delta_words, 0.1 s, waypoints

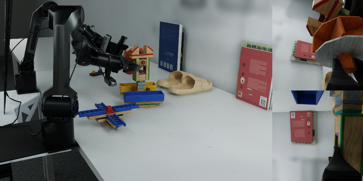R 1 298 1249, 90 26 35, -36 1 93, 31. L -20 274 1356, 77 18 -62, -33 93 -14, 24. Camera 451, 0 30 95, 100 -1 0

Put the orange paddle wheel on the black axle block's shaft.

R left 1 down 2 away 1 tipaway 0 close 31 L right 1 near 1 tipnear 1 close 24
